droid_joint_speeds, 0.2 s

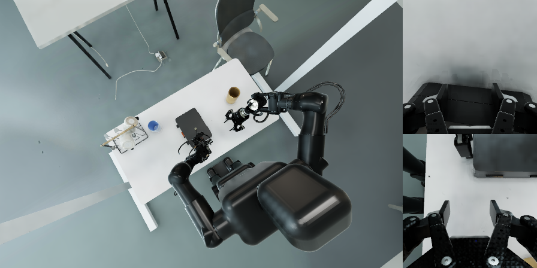R joints 97 -35 -36 86 68 -6 -36, 340 -128 194, -1 48 -88, 100 1 0, 59. L joints -77 0 32 -71 15 2 29, 335 58 26, 18 -16 -97, 0 99 -16, 60. Camera 259 119 1180, 13 -7 -99, -53 -85 -1

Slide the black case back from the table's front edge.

[0.00, 0.00, 0.00, 0.00, 0.00, 0.00, 0.00, 0.32, -0.01, -0.05, -0.03, 0.17, -0.05, -0.16, 0.04, 0.31]
